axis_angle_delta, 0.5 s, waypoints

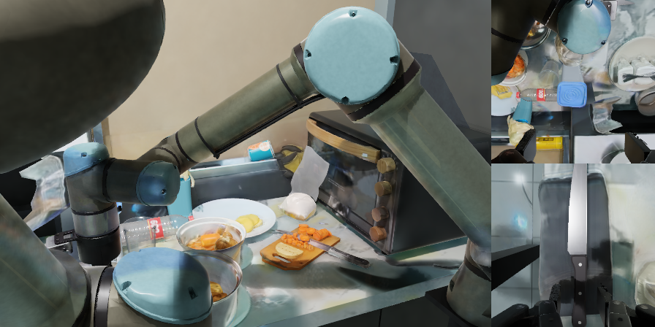R 289 367 96, -1 0 -100, 100 3 -1, 40. L 375 360 527, 47 0 -88, 2 100 1, 87. Camera -465 371 645, 88 -34 -34, -36 -93 0

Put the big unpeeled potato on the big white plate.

right position: 4.2 -12.0 4.4; rotation: -0.14 0.10 -0.98 19.9; gripper: 4.0
